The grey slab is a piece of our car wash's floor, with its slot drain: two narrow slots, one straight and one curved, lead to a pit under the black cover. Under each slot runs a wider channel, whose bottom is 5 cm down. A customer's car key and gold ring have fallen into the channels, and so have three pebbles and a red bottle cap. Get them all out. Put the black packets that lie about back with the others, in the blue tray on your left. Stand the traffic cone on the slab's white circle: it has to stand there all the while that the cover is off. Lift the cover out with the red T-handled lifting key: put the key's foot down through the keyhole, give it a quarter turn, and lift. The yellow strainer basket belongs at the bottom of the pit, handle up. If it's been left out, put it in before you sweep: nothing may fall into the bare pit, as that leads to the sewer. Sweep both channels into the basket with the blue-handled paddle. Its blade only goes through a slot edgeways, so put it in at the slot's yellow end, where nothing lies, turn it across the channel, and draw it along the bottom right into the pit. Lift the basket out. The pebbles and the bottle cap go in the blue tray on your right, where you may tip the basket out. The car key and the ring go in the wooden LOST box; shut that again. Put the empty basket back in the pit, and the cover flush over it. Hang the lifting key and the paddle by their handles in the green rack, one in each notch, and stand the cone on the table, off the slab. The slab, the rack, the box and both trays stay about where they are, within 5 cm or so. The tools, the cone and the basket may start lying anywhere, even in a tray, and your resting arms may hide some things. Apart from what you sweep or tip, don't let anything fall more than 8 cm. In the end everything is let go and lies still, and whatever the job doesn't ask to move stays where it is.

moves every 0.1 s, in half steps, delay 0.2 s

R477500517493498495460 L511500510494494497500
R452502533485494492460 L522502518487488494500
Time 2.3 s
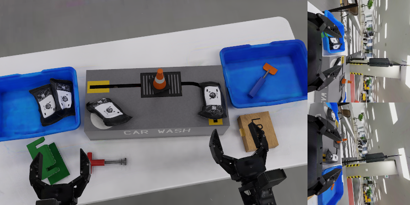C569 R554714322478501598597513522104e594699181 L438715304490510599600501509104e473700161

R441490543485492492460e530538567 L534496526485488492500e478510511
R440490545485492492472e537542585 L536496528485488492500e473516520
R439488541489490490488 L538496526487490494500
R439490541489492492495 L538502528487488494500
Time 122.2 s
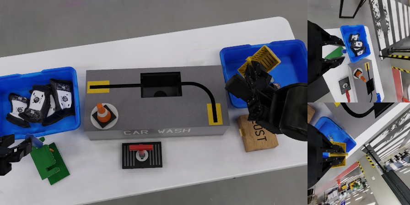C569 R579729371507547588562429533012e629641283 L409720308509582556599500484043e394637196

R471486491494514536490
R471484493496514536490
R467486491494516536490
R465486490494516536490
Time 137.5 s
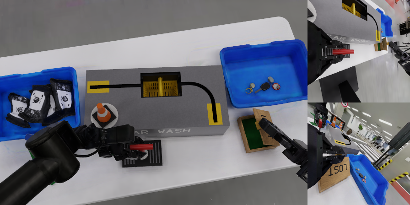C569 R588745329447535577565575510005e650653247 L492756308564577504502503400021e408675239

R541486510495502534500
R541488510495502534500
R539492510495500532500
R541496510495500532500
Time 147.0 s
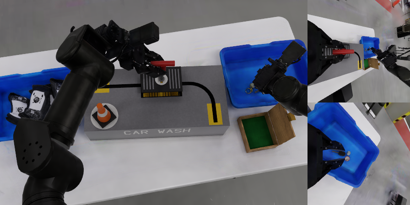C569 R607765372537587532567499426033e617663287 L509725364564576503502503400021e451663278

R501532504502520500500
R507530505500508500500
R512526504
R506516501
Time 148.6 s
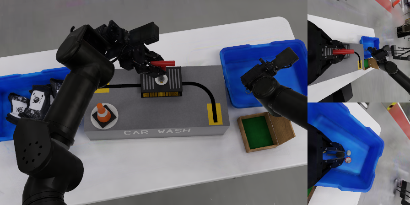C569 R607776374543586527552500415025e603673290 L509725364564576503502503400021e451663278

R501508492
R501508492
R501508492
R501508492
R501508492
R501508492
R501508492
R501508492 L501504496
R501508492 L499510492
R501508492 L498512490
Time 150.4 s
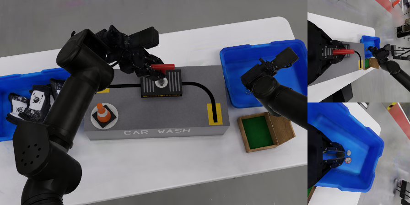C569 R607776374543586526552500415025e603673290 L509728362565576503502503400021e450665277

R501508492 L498518498
R501508492 L498516500
R501508492 L498516500
R501508492 L500514498
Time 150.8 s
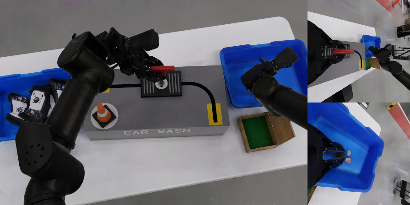C569 R607776374543586526552500415025e603673290 L509730362565576503502503400021e452666277

R501508492 L498514498
R501508492 L498514498
R501508492 L498512498
R501508492 L498508498
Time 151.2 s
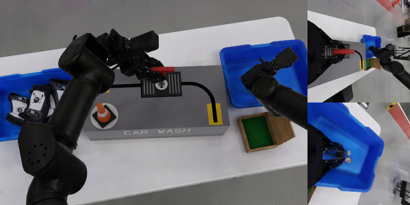C569 R607776374543586526552500415025e603673290 L509732362565576503502503400021e453667278

R501508492 L498508498
R501508492 L498508498
R501508492 L498508498
R501508492 L498508498
R501508492 L498506498
R501508492
R501508492
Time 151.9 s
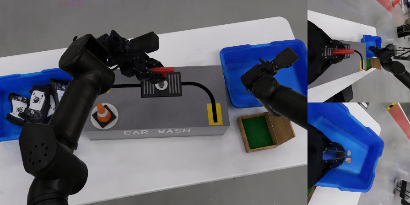C569 R607776374543586526552500415025e603672290 L509733362565576503502503400021e453667277

R501508492
R501508492
R499478492 L500500502498494498490
R499448492 L499498506496486497490
R495450503 L499500504498490498490
R478452497504494501490 L502498502498486500490
R465450476502490500490 L501498504498478500490
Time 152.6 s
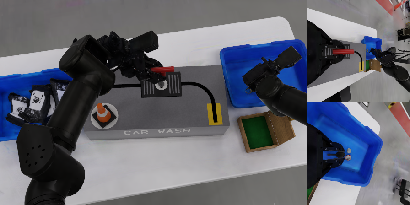C569 R608771372544587525552498414025e608669289 L509733363565576506507502400021e451668277

R462444474502488502490 L502498502498480498490
R458448473502486502490 L502498500498480498490
R456450469502486500490 L502498500500478500490
R453450466502486500490 L502498498500478500490
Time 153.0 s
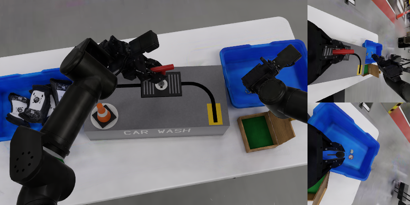C569 R602761367542586528557499418025e615663288 L508733364564576514522500402021e445670274

R465464478502490502490 L500498498500486498490
R467466477502490502490 L500498498500486498490
R464458468502486500490 L500498500500480498490
R455452463500484500490 L502498498500478500490
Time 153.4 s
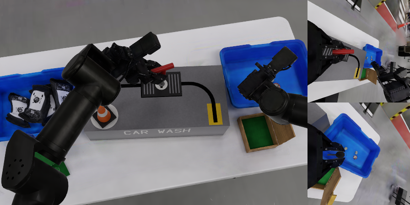C569 R595754361539587532564499423025e621659286 L509733364561576523535500406021e441673271

R469466475500490500490 L502498498500486500490
R472474469502484500490 L500498498500486498490
R475474452502478500490 L498498502500478498490
R471474441500476502490e531470481 L500498500498476498490
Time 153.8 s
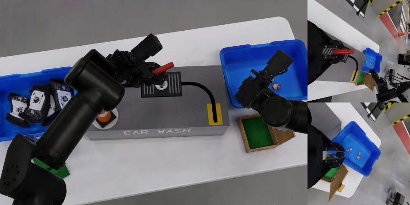C569 R588747354536586535571499430025e625655284 L509733364557576531547501412021e440675269

R489498442502476502490e535476473 L502498498498476498490
R509518445502474500490 L502498498500474500490
R521532441498476500490 L502498498500476500490
R524536451500478500490 L502498498500478498490
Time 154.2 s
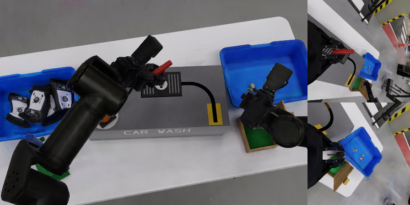C569 R585745343529586542582500443025e631652279 L508733365551576541562500422021e440680267

R531546456500480500490 L502498498500478498490e511520492
R534552453498482500490 L504498499500478498490e515518492
R523534467498488500490 L502498498498486498490
R516538476498492500490 L504498501498480498490
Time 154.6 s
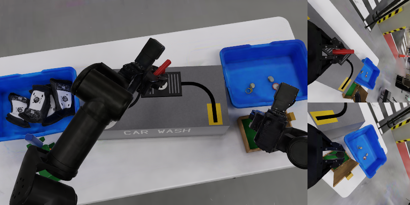C569 R590753334522586546590500457025e639652270 L508733365543576549575501434021e444685265

R513546484502490500490 L500498502500468498490
R515558484500494500490 L504500499500466498490
R507556491 L502500498501464496490e551532484
R502550500 L502500498501464496490e549526485
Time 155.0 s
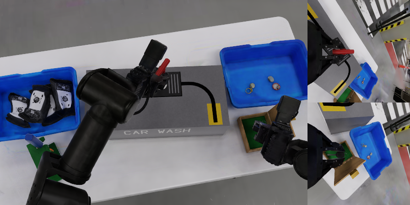C569 R594762329518586547593500463025e640654267 L507733365533576556586501449021e451690263

R502544500 L502500498498470498490
R502530500 L504500499498480498490
R500514500500500500514 L504498499499476496490
R500502502500500500509 L498500500500466498490
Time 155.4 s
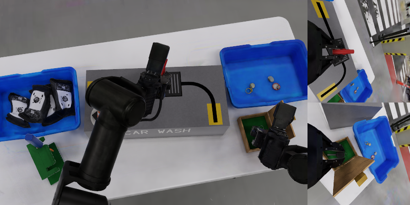C569 R594772328518586547593500464025e638658270 L508733365518576563596501471021e461696260

R499498504502500500507 L502502500500464498490
R497498504 L502504498498466500490
L502498498498478500490
L504490501500488500490
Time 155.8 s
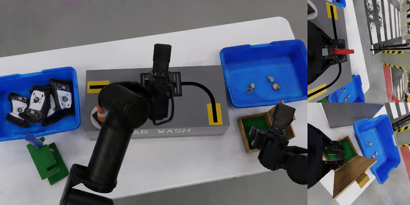C569 R595773328519586547593500464033e637659270 L507733365502575566600500497021e464697259

L502482502500494498490
L504480503
L499484504e474486512
L499486504e470484513
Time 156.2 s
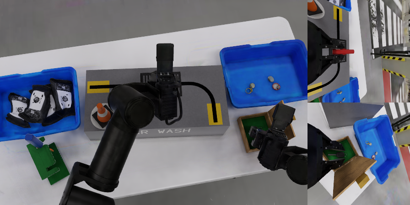C569 R594772328518586547593500464033e637659270 L507731364498576565600500502021e464696260

L500486502
L500482502
L500482502
L499480504e472480514
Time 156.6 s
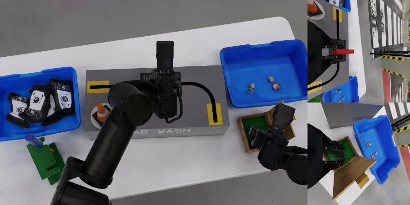C569 R594772328518586547593500464033e637659270 L507729364498576565600500502021e460693262

L502484502e472482514
L493492505
hold
L502496502
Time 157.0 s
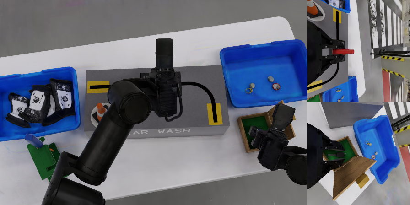C569 R594772328518586547593500464033e637659270 L507727365499576565600500502021e457691263

hold
hold
hold
hold
hold
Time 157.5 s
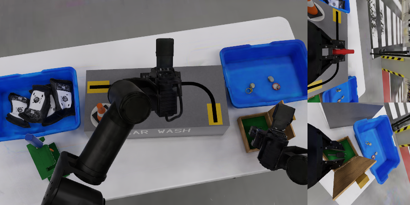C569 R594772328518586547593500464033e638658270 L507726365499576565600500502021e456692263

hold
R500474498 L484498475500502500490
R499446496 L465494452500506500490
R498452500 L466498460
R494452515500496500505 L466496460502502500490e445504475
R494444523500494500505 L464494446502506500490e432504469
R495430534502494500500 L453496440499506504490
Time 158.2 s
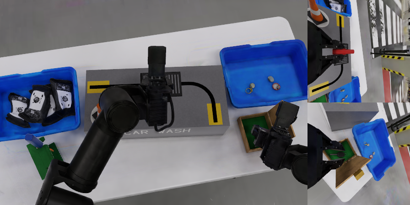C569 R594765327518587547593499464033e640655267 L502725358501576565600499500021e451694259

R497456522 L474498461
R496464536502492500500 L473494465502504500490
R495464546500488500500 L463494450502506500490
R498452566504488501500 L453494440500506500490e434496453
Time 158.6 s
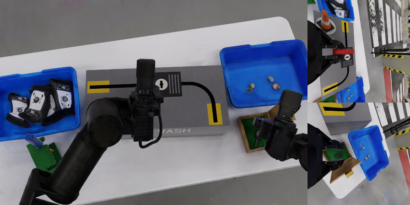C569 R593756332516587547595499469037e642651265 L496724348503576565600500496021e440695253

R499468544504492501500 L469496463e454490473
R501484547502492500500 L469498465500504502490
R497494556500486500500 L466498448500506500490
R496486576502484500500 L450498442502506502490
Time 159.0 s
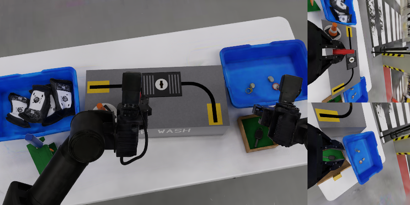C569 R592750341512586549597500477037e642648266 L489723339505576565600500492021e430695245

R501490549500492500500 L469498463
R501506545502492498500 L469502465500504500490
R496528550500486500500 L458506455500506500490e442472446
R499536557500486498500 L441508448500506502490e434464433
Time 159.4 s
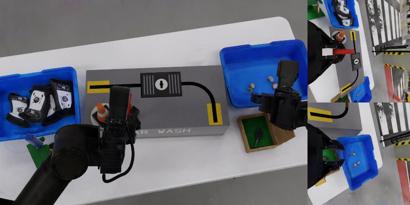C569 R591749352507586550599500486037e639646271 L482722330508575565599500488021e421693236

R507524535500494498500 L465504466
R505520523498496498500 L462510470500502502490
R502524527498492500500 L453516462500506500490
R499524532500492500500 L436520456500506502490
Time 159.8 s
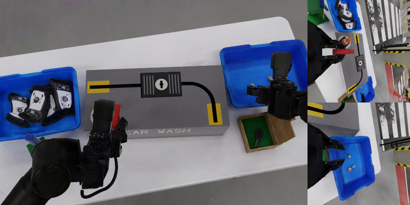C569 R590754361503586551600500494037e634647277 L474724322511575565599499484021e412688226

R507516519 L460512471
R505508505 L459518475500504502490
R504504499 L452526472500506500490
L435534465499506504490
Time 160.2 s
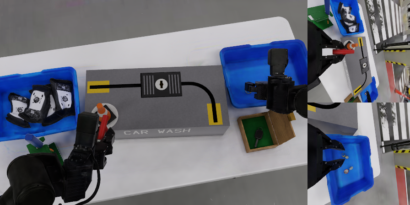C569 R589757366501586551600500498037e630649280 L465727315514575564598499480021e405681215

L461522476
L461526478500504502490
L453532478500506500490
L436544472497506504490
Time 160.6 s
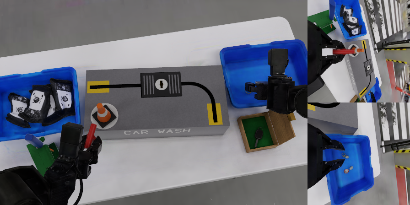C569 R590758365501586551600500498037e630649280 L456732311516575564597499476021e399671205

L456530481
L459532479497504504490
L450536480500506500490
L435548474498506502490
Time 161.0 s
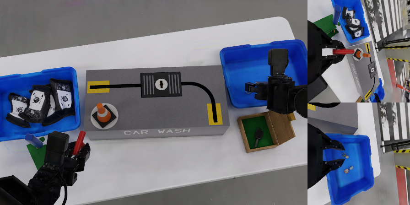C569 R590758365501586551600500498037e630649280 L447737307519575564596500472021e396661199

L459532479
L458526481498502502490
L450526480
L448528480500502502490
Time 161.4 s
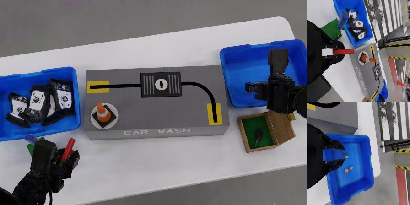C569 R590758365501586551600500498037e630649280 L438744304521575562595500468021e396658194

L457516479
L459508479
L465506480
L470504483
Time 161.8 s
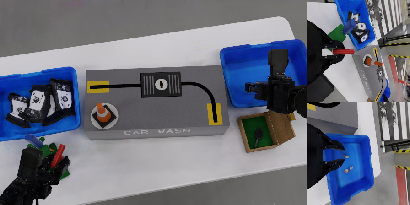C569 R590758365501586551600500498037e630649280 L429748300523575562594500466021e398660187

L476502486
L478502488
L481502491
L485502494
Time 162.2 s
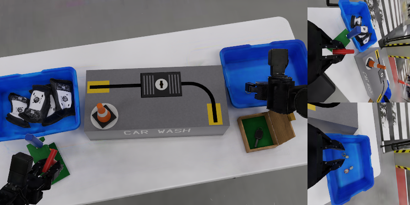C569 R590758365501586551600500498037e630649280 L424748297522575562594500466021e400661183

L487504494
L487506494
L487508492
L491506495
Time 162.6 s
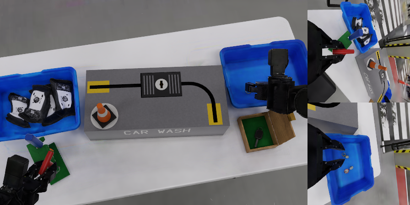C569 R590758365501586551600500498037e630649280 L422749295522575562594500466021e401661181

L496504497500500500523
L498500500500500500523
L498500500500500500520
L498502498500500500508
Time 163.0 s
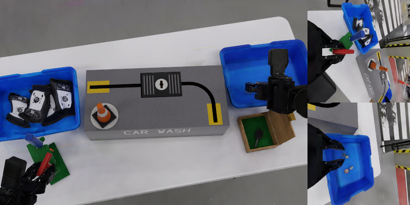C569 R590758365501586551600500498037e630649280 L420750295522575562594500466029e401662180

hold
hold
hold
hold
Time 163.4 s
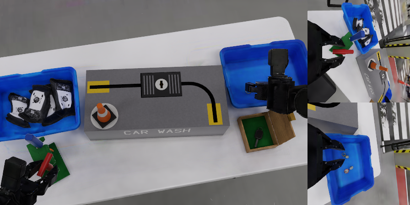C569 R590758365501586551600500498037e630649281 L420750295522575562594500466042e401662179

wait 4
R498502502500508500495 L494474487
R498506502500518500495 L490448472
R495504503500514500500 L493458481
R496504501500516500500 L508456503502506500513
R497506504500524500500 L524444516502512498513
R493508503500522502500 L525438522504512499509
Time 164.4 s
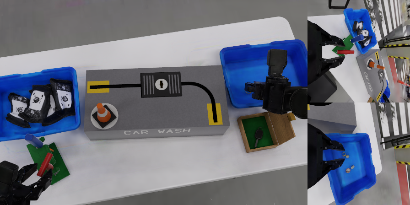C569 R590759365507586550599499488033e629650282 L419743291523575562594500466044e404661174

R493506503500522500500 L530448531504514499500
R499506504500524500500 L538452544506516499500
R493508503500522502500 L539454549506516499500
R497508504500524500500 L541460547505518497500
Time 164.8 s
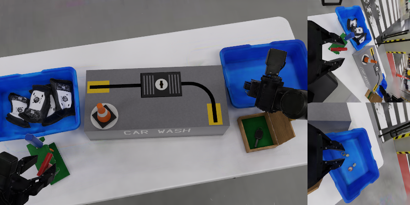C569 R590760366515586548596499471033e626653284 L424732296529574561591499458055e402659177

R495508503500524500500 L541464549505518497500
R493508503500524500500 L539464549504518499500
R498508502500524500500 L543472549505518497500
R495508503502524500500 L544478553505520497500
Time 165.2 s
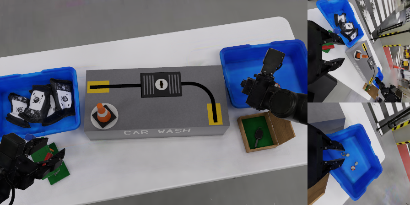C569 R590762366523587544589499455033e621656286 L432724305538571559585499447055e397655188

R497508504502524500500 L543484549504520499500
R496510501500524502500 L543490551504520499500
R498510502500526502500 L545498551505520497500
R499510504500524500500 L543504549504518499500
